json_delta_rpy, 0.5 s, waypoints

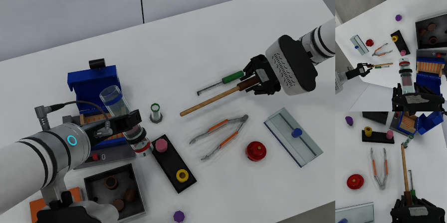R 438 -230 67, 24 34 -91, 94 14 30, 18. L 378 66 204, 44 -49 -75, 23 87 -43, 34. Camera 170 53 679, 38 -12 -92, -30 -95 0

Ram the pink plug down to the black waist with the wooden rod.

{"right": {"position": {"x": -1.9, "y": 4.5, "z": -43.9}, "rotation": {"roll": -0.2, "pitch": 1.2, "yaw": -1.1}, "grip": 0.50}, "left": {"position": {"x": -0.1, "y": 0.0, "z": 0.2}, "rotation": {"roll": -0.1, "pitch": -0.2, "yaw": -0.1}, "grip": 0.32}}
